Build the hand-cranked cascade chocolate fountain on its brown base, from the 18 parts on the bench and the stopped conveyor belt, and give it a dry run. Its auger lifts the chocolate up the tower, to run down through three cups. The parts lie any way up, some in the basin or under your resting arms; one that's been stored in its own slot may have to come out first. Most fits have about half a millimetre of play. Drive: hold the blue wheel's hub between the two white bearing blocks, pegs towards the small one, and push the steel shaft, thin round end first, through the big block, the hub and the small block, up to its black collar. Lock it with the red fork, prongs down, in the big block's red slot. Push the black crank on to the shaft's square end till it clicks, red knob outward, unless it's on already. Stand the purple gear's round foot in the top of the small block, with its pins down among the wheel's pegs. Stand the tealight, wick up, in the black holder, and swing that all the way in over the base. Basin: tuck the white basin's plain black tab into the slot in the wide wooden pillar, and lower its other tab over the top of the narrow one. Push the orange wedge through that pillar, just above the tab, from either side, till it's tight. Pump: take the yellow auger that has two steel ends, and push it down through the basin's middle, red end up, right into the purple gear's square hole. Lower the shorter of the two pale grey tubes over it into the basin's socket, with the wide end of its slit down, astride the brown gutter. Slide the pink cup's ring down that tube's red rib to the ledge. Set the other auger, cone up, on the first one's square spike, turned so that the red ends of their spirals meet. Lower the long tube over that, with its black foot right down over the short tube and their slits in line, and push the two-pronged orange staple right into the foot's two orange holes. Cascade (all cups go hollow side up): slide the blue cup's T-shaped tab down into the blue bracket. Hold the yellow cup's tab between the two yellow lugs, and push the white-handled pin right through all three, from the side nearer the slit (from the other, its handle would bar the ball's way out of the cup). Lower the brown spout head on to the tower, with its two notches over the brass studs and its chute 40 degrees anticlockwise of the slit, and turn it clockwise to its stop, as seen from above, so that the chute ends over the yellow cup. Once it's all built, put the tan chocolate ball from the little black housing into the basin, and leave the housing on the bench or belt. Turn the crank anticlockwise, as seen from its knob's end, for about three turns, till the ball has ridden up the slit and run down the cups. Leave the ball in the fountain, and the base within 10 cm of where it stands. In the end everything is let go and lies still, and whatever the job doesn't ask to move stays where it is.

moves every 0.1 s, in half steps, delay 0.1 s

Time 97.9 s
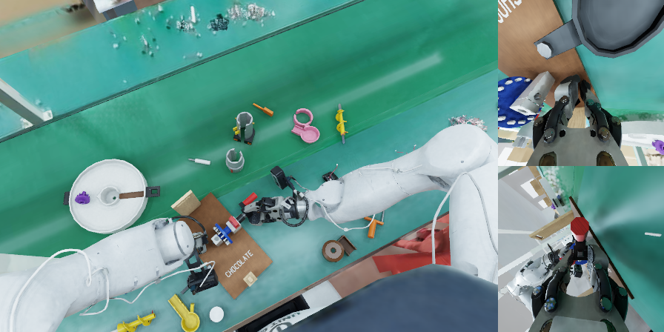C571 R500714290408539499537586464025e601622298 L465723270510599506406511468000e429593234

R497498497
R497498497
R497498497
R497500497
R497500497
R495500496
R495500496
R496498494
R496498494
R496498494
R500500500
hold
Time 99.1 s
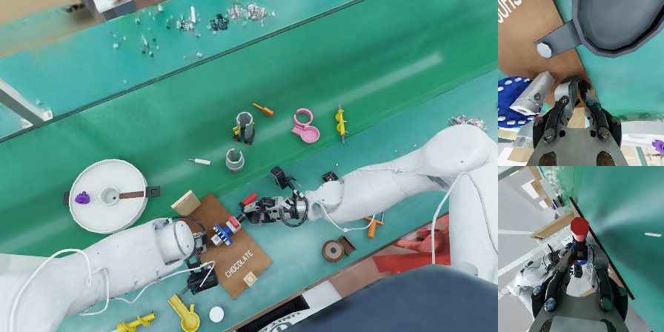C571 R500714290408539499537586464025e601622297 L465723270510599506406511468000e429593234

hold
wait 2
R502500501
R504500502
hold
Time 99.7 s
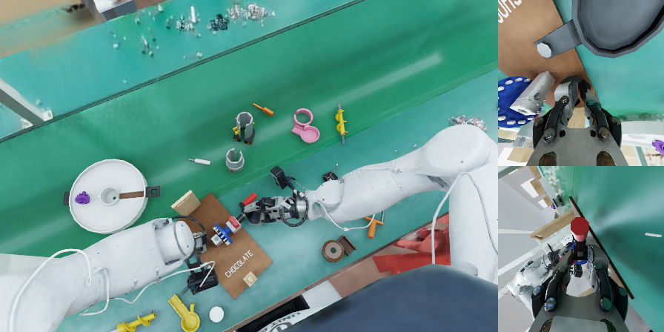C571 R500714290408539498537586464025e601622297 L465723270510599506406511468000e429593234

hold
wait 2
R501500503505500504490 L500478500
R499500502509500508490 L500454500
R500500500511502509490 L478442510501502503514
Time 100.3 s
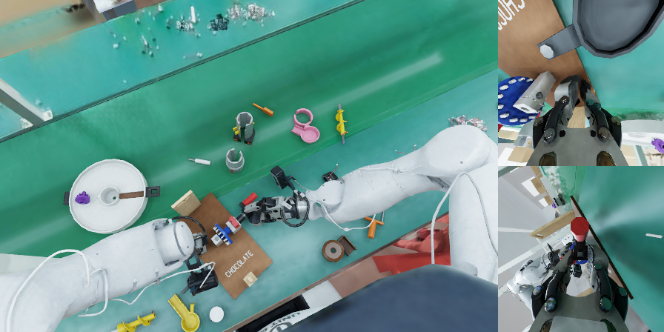C571 R500713290407537498535587466025e601623297 L465720270509599506406511468000e429592234

R500502500511502509490 L459442520502504505506
R498502499508500508490e511522489 L452452521504502506500
R500502500503500503516e517518490 L446468520505504509504
R500500500502502501516 L434482522505506509507
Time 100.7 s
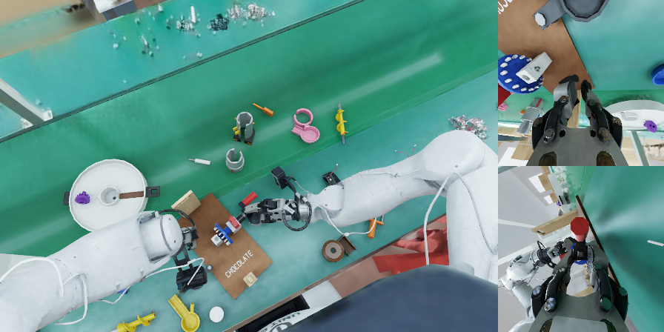C571 R500713290405531501530591472028e601626296 L457710273506600507404507471005e427583230

R499500502502502501512 L426486525504504510506
R499498508 L451490518503500508500
R514494508 L455490518502502505507
R529488508e542496488 L441490521503506508507
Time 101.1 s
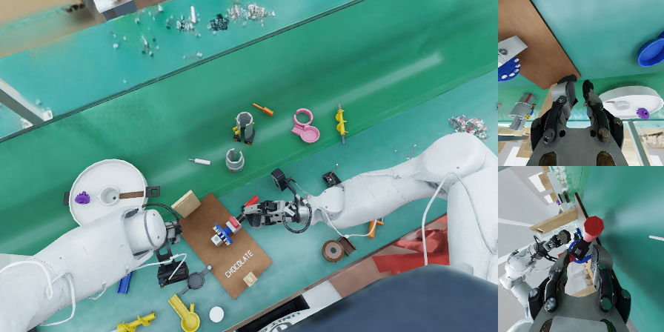C571 R501713289405531501529591472040e604627295 L447708276501600509403503475012e427580229

R539486510e553494483 L423488528506504511505
R523490512 L452492516504502506500
R523488508504500500500 L452492516502502505508
R531482504511498500500 L439490520503506508508
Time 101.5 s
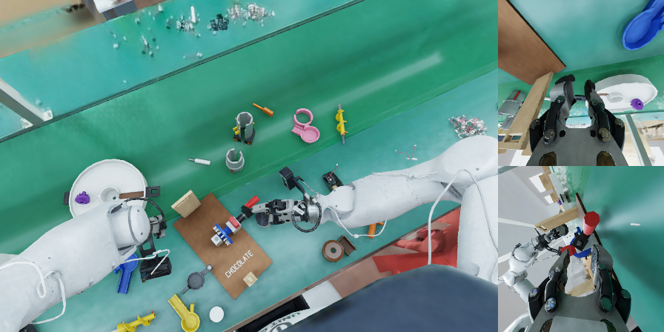C571 R506711289405531500530592473040e611625293 L436707280497599511402499478019e426579228

R541480511513500499500 L423488528504504510505
R526486511508502501500e535492484 L452492516501502507500
R513486510513500501500e527496488 L454492517503502508507
R508484508520498500500 L441492521503506508507e490506493
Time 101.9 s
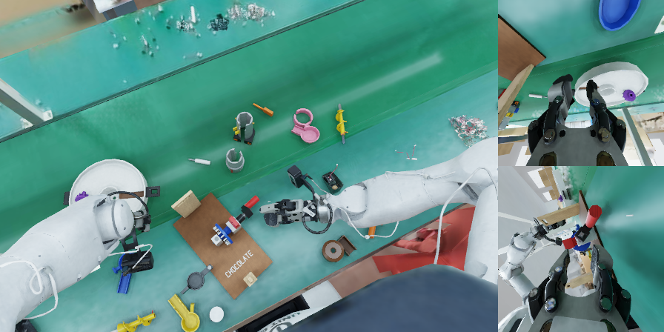C571 R512709289405531501530593480040e616623291 L425705284492599513402494481024e426579228

R508480508524498499500 L426490525504506510505e488508493
R505486509515498500500 L455494514504500506500
R505488509515498500500 L456496512502502505508
R505484509522498499500 L440494518503504508508
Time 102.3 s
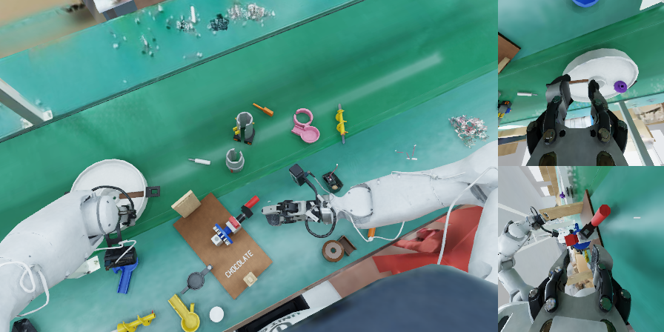C571 R513706289405531502531595493040e619621290 L415704288487598516402489484031e425580227

R506480507526498500500 L424490524504504510505
R503486508514500502500e517498490 L453494513501502507500
R505488509515500500500e518498488 L453496513501502507508
R506484507522498500500 L442496519503506508508
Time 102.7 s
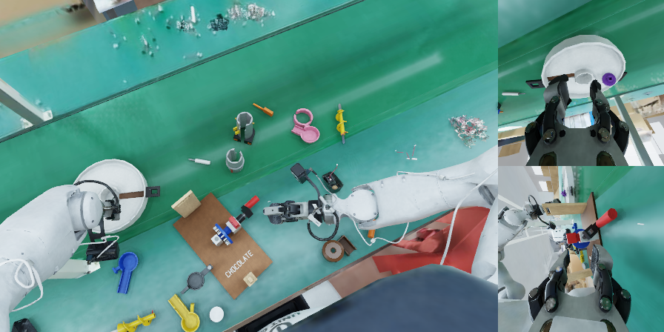C571 R514704289405531504531595507040e622620289 L404702292482597519402484487038e424582227

R506480507523496501500 L427492523504506510506
R502486510515498500500 L453496513502502505500
R504486510515500500500 L453500513502502505507
R507482509524498499500 L442502519503504508507
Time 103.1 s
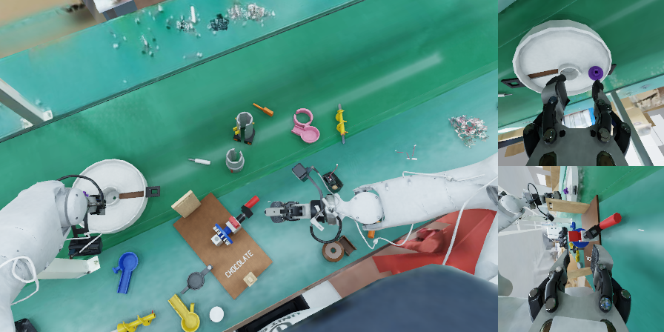C571 R515701289405531505531592522040e625618287 L392701296478595522402480491046e424586228

R509478508526496500500 L428502522502504510505
R513472510529496499500 L449520518501504507500
R516468513536496498500 L466538514
R517462516538494499500 L487530505
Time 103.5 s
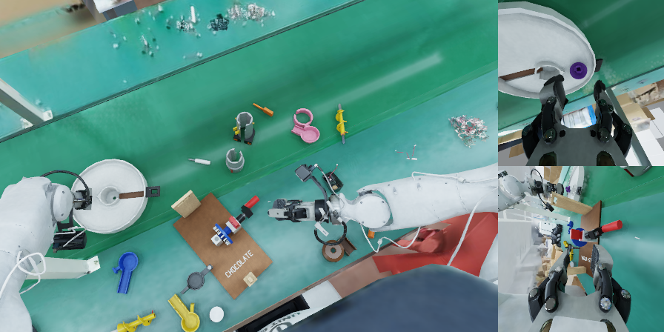C571 R517697289405532506531586541040e629616284 L382703300474594524403475493051e424591229

R519462517536494498500 L496512500
R523460518538496499500
R523458518538496499500
R526458522536496496500
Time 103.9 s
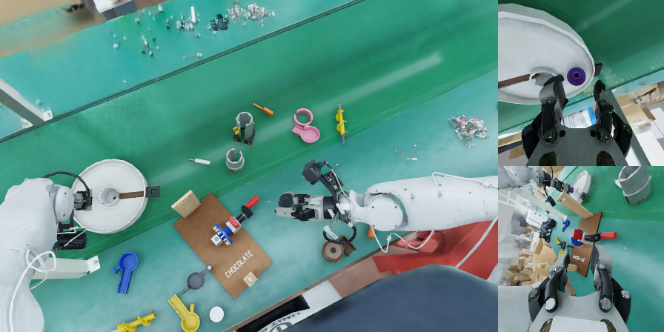C571 R521690291406532509530571564040e636613277 L380706300474594523404474493051e424595230

R527456522536494496500
R529452523536494496500
R530450526538496497500
R531448529538496497500
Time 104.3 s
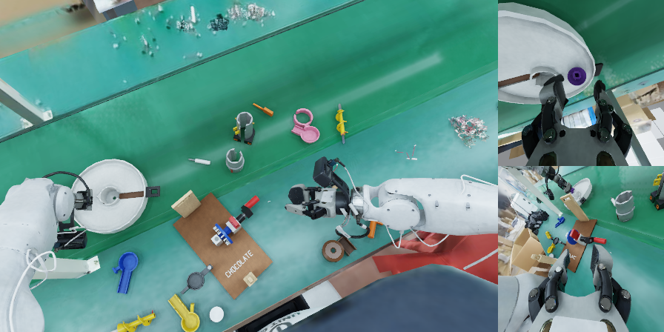C571 R528682294407533513528547583040e645611264 L381706300474594524404475493051e424595230

R533450529537496494500
R533448529539496495500
R530452526536496498500e518490447
R520466519522498499500e510488472
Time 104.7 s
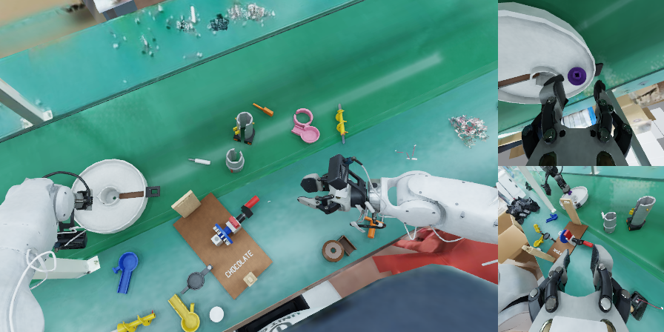C571 R534674298408534517526525593040e650611252 L381706300474594524404475493051e424595230

R517476511516498498500
R518478510519498497500
R517478511518500499500
R513478510513498499500
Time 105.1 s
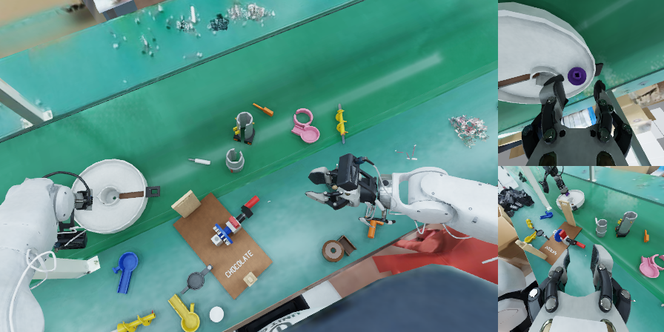C571 R537669300408534520525511596040e652609247 L381706300474594524404475493051e424595230

R509482510511498500500
R507484509509500499500
R508484508509500499500
R509482508511498500500
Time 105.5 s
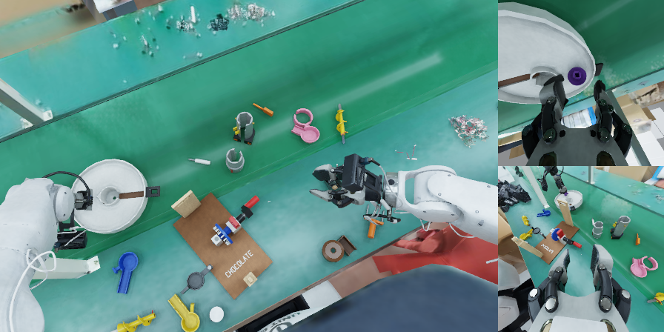C571 R540666301408534521524504597040e653609243 L381706300474594524403475493051e424595230

R509482510511498500500
R505486509508500501500
R502492505
R501494503
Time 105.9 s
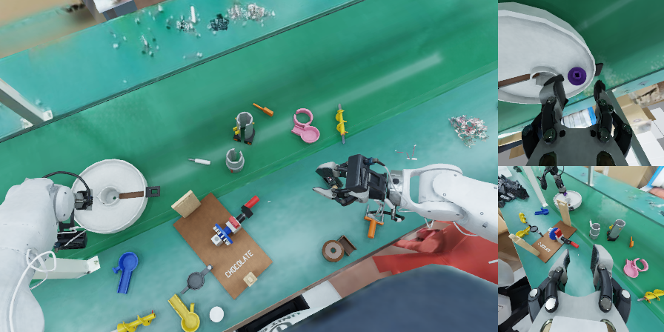C571 R541665302408533522523499597040e653609241 L381706300474594524403475493051e424595230

R501496503
R501496503
R499496502
R499496502
R501496503
R501496503
R501496503
R501496503
R501496503
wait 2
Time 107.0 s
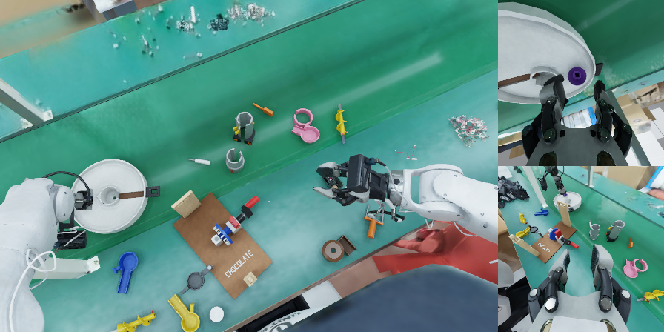C571 R541664302408533522523499597040e653609241 L381706300474594524403475493051e424595231

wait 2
L500502500498502506500
L502502501497504512500
L502506501495506517500
L502506501491506520500
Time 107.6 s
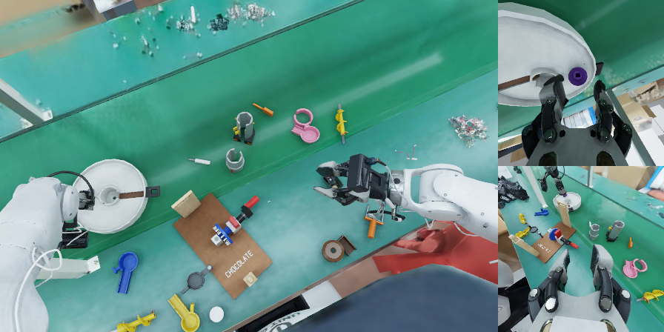C571 R541664303408532522523499597040e653609241 L381707301468592522405468495051e426596232

L500512504492506518500
L497522501494506515500
L494518498496502509500
L494514499
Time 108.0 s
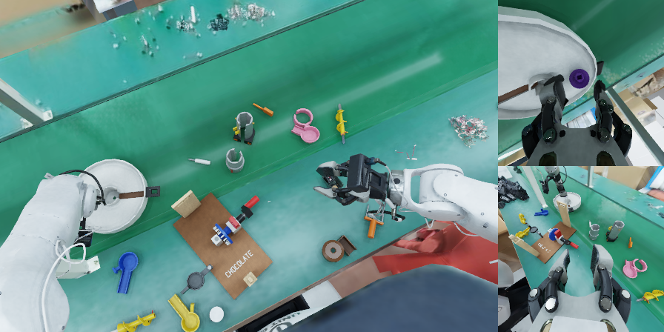C571 R541664303408532522523499597040e653609241 L382709302460590520409459500051e429598235

L491512501
L492514499
L494514499
L493514501
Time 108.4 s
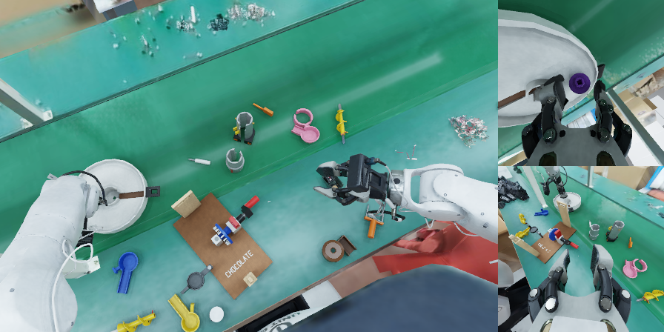C571 R541664303408532522523499597040e653609241 L380712302459589520409458500051e430601235

L494512499
L496506498500500500460
L498502499500500500460
L497500501500500500460
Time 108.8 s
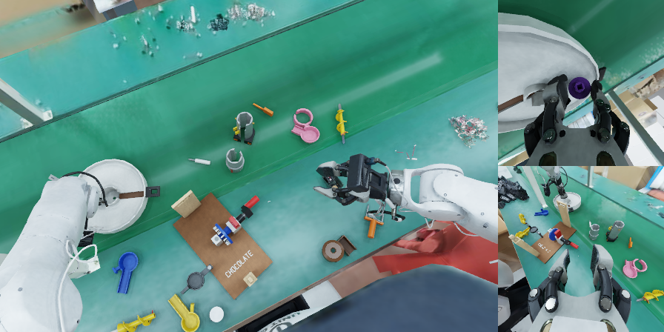C571 R541664303408532522523499597040e653609241 L380713302459589520409458500040e430603236

L498500499500500500461
L500500500500500500461
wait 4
L500474500
L500450500
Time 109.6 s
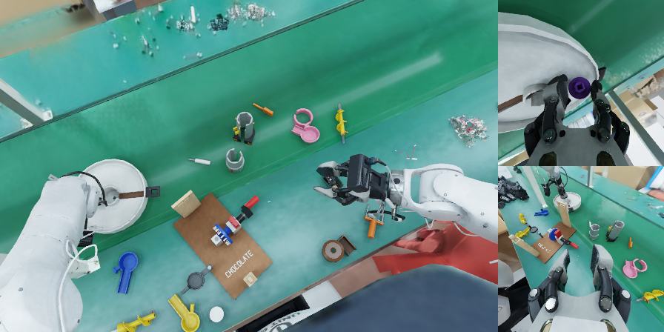C571 R541664303408532522523499597040e653609241 L380713302460589520409459500040e430602235

L517434492501488494490
L537434479499478487490
L560454476499474478490
L565470475499472476490
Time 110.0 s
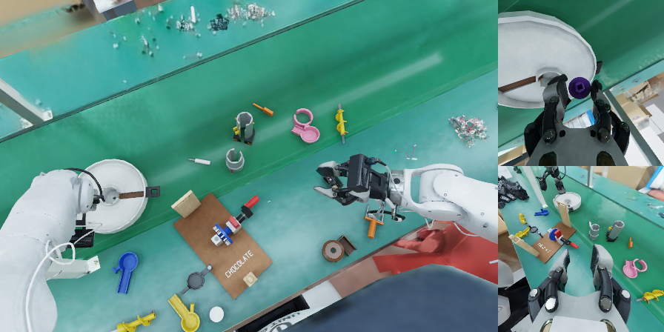C571 R541664303408532522523499597040e653609241 L388702298466593514406468488040e428590233

L564482473499470478490
L564484473499470478490
L566484474499470478490
L566484474499470478490
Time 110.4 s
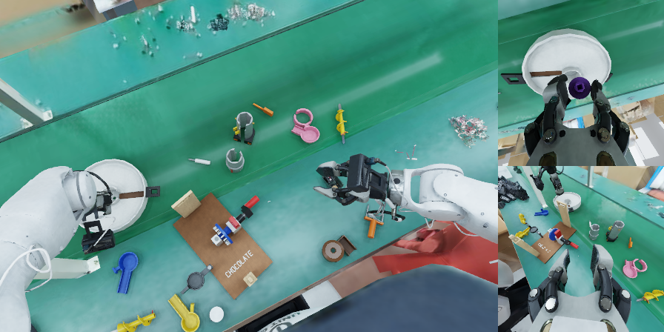C571 R541664303408532522523499597040e653609241 L399699293478597507406481470040e426584230

L562486476499470476490
L560486476499470476490
L555488478499470478490
L556488480499470478490
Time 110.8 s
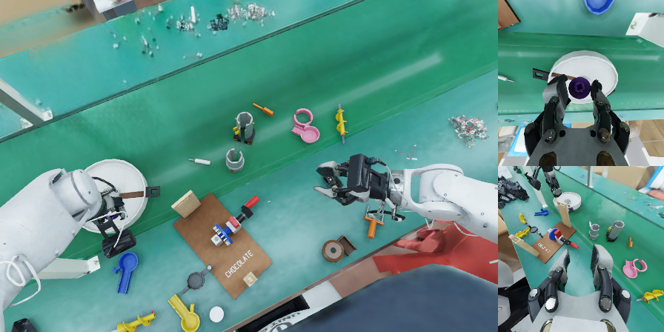C571 R541664303408532522523499597040e653609241 L413697287496600502415498447040e423581226

L553490483500470478490
L552490485500470478490
L550492484499468478490
L549492486499468478490e472512469
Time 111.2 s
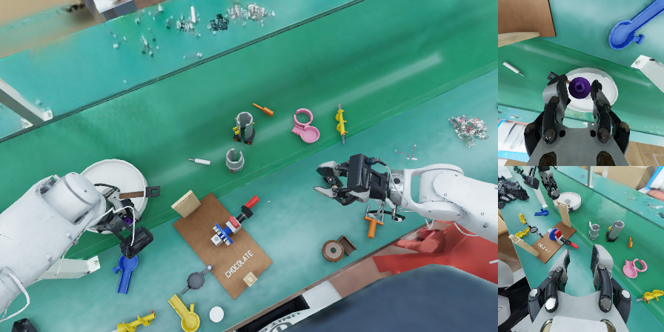C571 R541664303408532522523499597040e653609241 L423696283510599502428509431040e419581222

L547494487500470478490e471516466
L549498486500470478490
L547498485499468478490
L547498487499468478490
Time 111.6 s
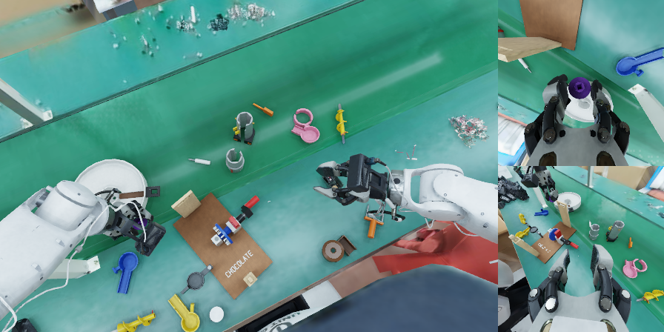C571 R541664303408532522523499597040e653609241 L434695281526596507451520415040e413583215

L544498488499470478490
L545498486499470478490
L544498488498468480490
L544500488498470480490
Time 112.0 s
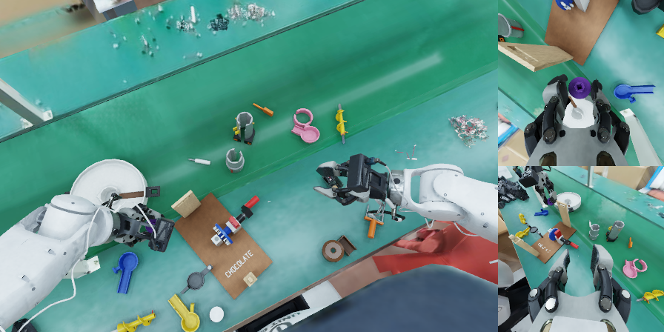C571 R541664303408532522523499597040e653609241 L442694279537592513472525407040e410586210

L544500488499470478490
L541500489499468478490
L541500489499468478490
L541500489499470478490
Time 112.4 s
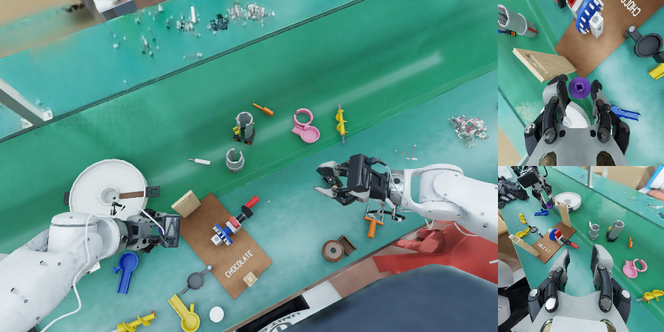C571 R541664303408532522523499597040e653609241 L451694277547585522499526403040e407590204

L541500489498470480490
L541500489498470480490
L543500490499470478490e488528467
L541502489499468478490e488532467
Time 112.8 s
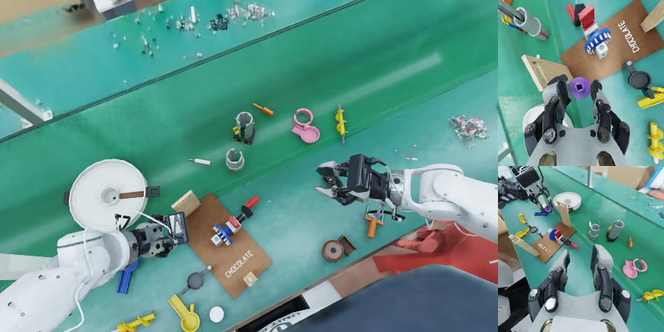C571 R541664303408532522523499597040e653609241 L461694276554576535528523407040e404594198

L541500489499468478490
L542500488498470480490
L542500488498470480490
L544500488499470478490
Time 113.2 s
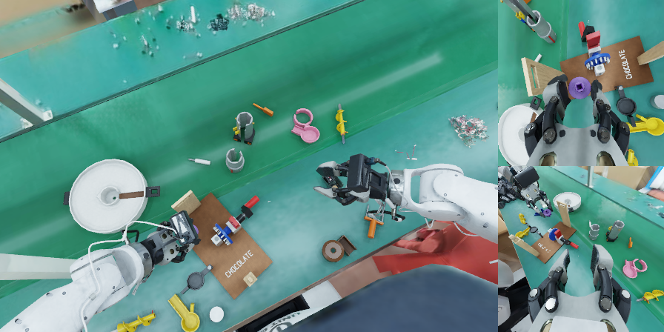C571 R541664303408532522523499597040e653609241 L469693275555568548552517416040e403599193

L544502488499468478490
L544500488497468477490
L542504488496472479490
L535506489499478482490
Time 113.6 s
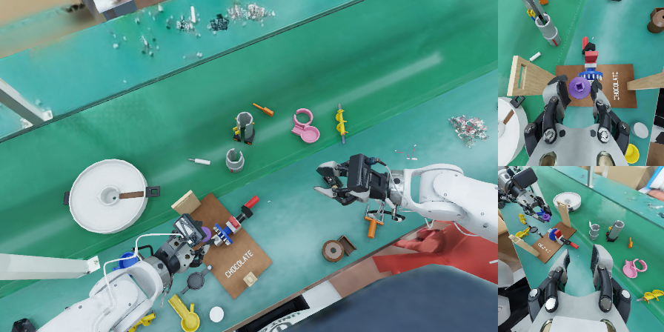C571 R541664303408532522523499597040e653609241 L476694274553561559570508429040e402604191

L528508490499484487490e501532492
L518512493499490493490
L508514497500496496490
L505516498499498497490
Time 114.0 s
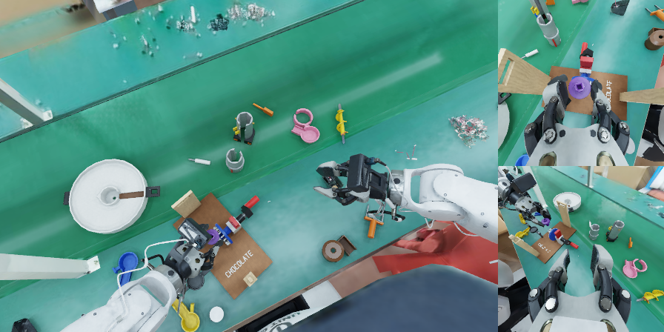C571 R541664303408532522523499597040e653609241 L481695273551557564577502437040e403609191

L503516499
L503514499501498498490
L503516499501496498490
L501512498
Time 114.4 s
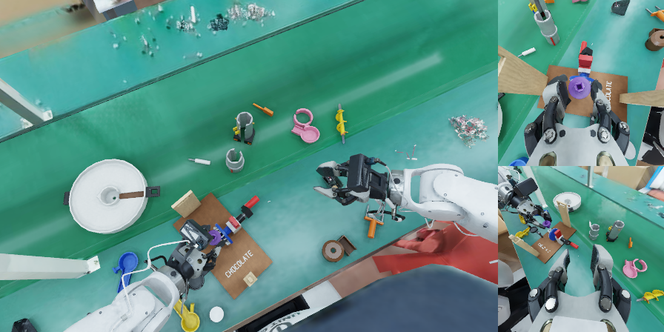C571 R541664303408532522523499597040e653609241 L481698273551556565578501438040e403611192

L503504497
hold
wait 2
L502504501503502499490
L504506502504502495490
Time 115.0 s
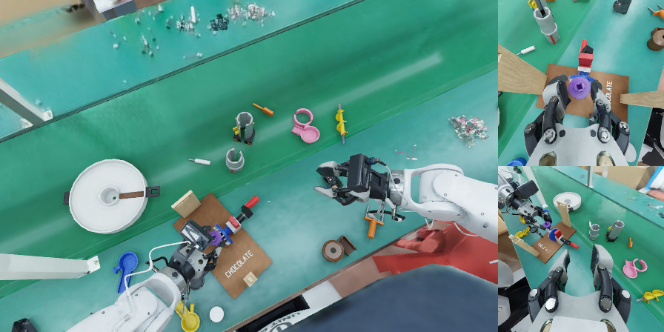C571 R541664303408532522523499597040e653609241 L482699273551555566579500438040e403613192

L503512499
L501516498
L500512500
L498510499
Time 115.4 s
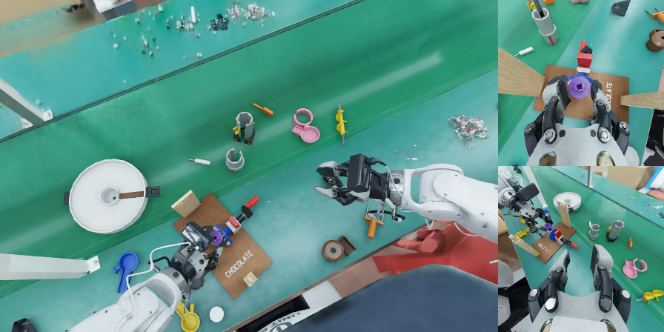C571 R541664303408532522523499597040e653609241 L482701273552554566579500438040e404614193

L499510497
L501510498
L501512498
L498514499
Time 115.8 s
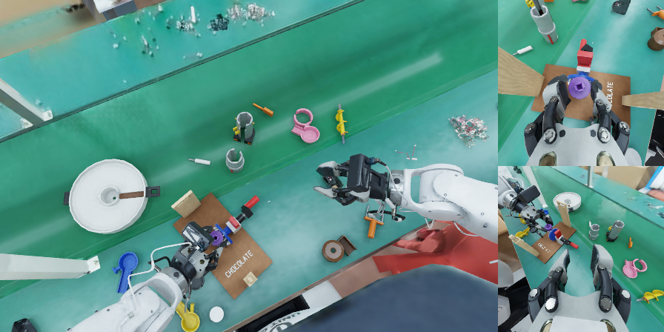C571 R541664303408532522523499597040e653609241 L482702273552554566579500438040e404615194

L499518497
L501514498
L501506498
L500500500
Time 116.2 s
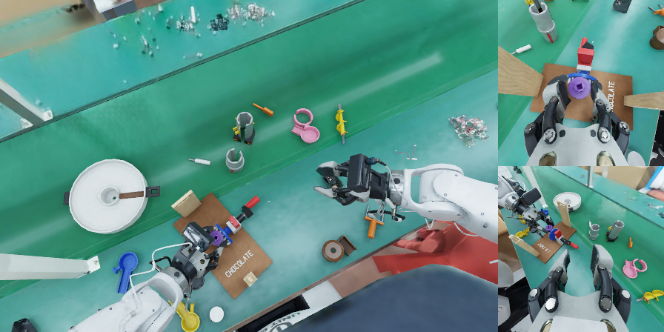C571 R541664303408532522523499597040e653609241 L482704273552553566579500438040e405616194

hold
hold
hold
hold
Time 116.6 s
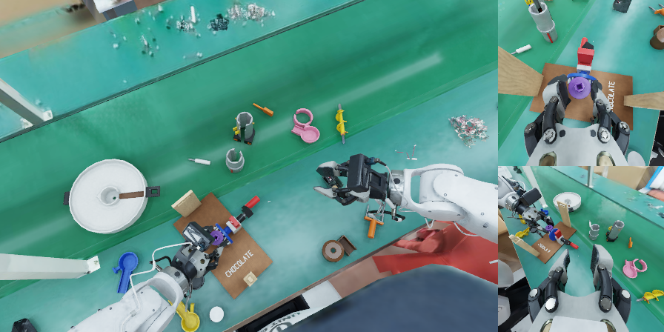C571 R541664303408532522523499597040e653609241 L482704273552554566578500438040e405616194

L500500500500500500516
L500500500501500498516
L500500500500500500514
hold
hold
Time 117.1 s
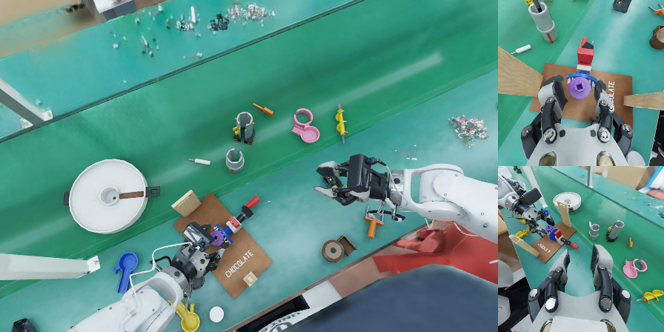C571 R541664303408532522523499597040e653609241 L482704273552554566578500438054e405616194

hold
hold
L488488486
L478474471
L468462458500506504500
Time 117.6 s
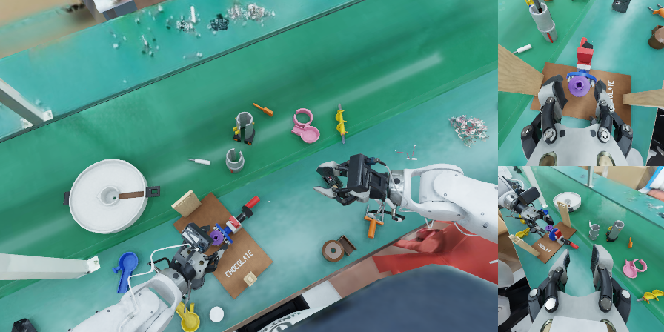C571 R541664303408532522523499597040e653609241 L481703271552554566578500438054e404614192

L468456454499510508500
L474458463498518514500
L484462471498526521500
L489462480497528523500
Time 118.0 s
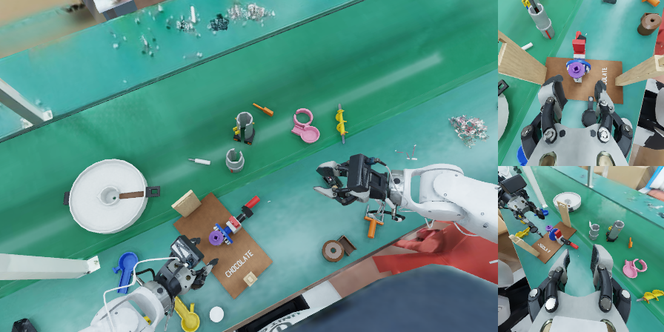C571 R541664303408532522523499597040e653609241 L476695262555560559571504430054e401606181

L490462483497528523500
L490464483499528523500
L490464483499528523500e500482478
L492470479497528523505e501486483
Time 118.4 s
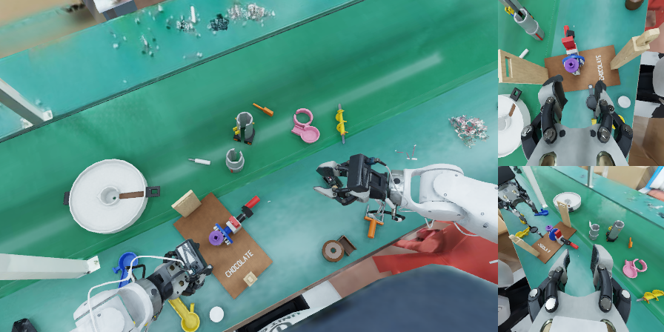C571 R541664303408532522523499597040e653609241 L474689257555571545553512416054e401599177

L493470482497526523505
L494478478496526524505
L498484475496526524500
L500496470494526525500
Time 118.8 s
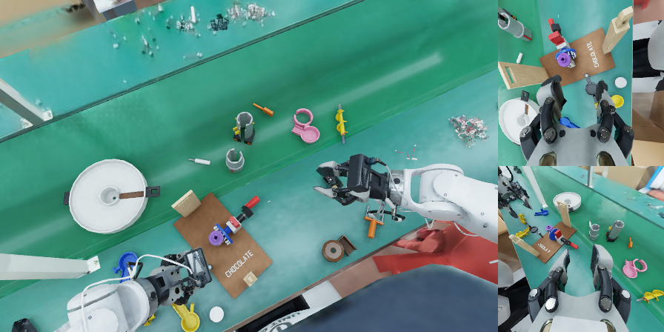C571 R541664303408532522523499597040e653609241 L472685251548583530531516406059e401596177

L501504466493526527500
L506514461491524527500
L510524456491522527500
L510538450488520528500
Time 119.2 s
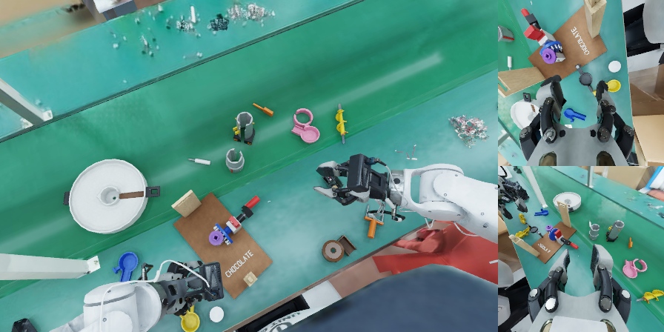C571 R541664303408532522523499597040e653609241 L472687245536591519514515402059e401594183

L513548449488518528500
L512536462491510516500e505520544
L513538460491510516500e508528543
L512548457491510522500
